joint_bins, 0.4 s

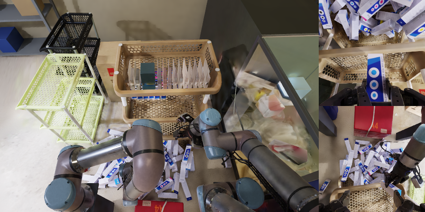R joints 97 -111 145 -133 -76 10, 284 -152 118, 12 25 -96, 0 97 25, 88. L joints 5 -28 136 -217 -35 -67, 383 17 -102, 83 -12 -54, 14 99 -2, 40. Camera -114 -22 1028, 56 0 -83, -1 -100 -1

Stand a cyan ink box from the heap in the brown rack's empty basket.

128 128 128 128 128 128 255 136 137 114 127 136 133 0
